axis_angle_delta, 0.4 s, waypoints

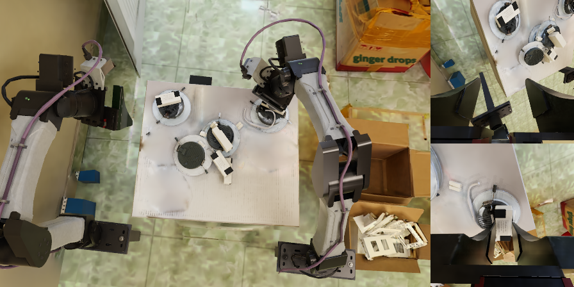R 429 -157 57, 12 32 -94, 93 -37 -1, 30. L 294 251 185, 39 -42 -82, -24 -91 35, 86. Camera 31 -28 1037, 25 3 -97, 11 -99 0

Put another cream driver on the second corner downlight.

right position: 0.1 0.0 0.2; rotation: 0.67 -0.75 0.01 0.9; gripper: 4.3
left position: 0.0 0.0 0.0; gripper: 8.7
